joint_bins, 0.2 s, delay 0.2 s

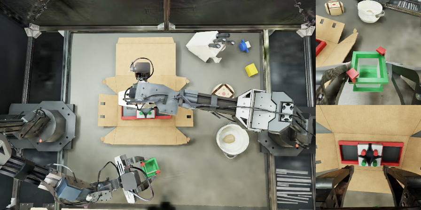R joints -10 40 -39 -2 86 80, 84 80 126, 0 6 -100, 5 -100 -6, 56. L joints -40 7 36 80 44 -120, -144 54 119, 23 -78 -58, -93 -34 9, 56. Camera 4 4 860, 10 3 -99, 2 -100 -3

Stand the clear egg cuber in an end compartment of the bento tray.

122 106 156 129 119 131 224 152 107 147 134 97 145 165
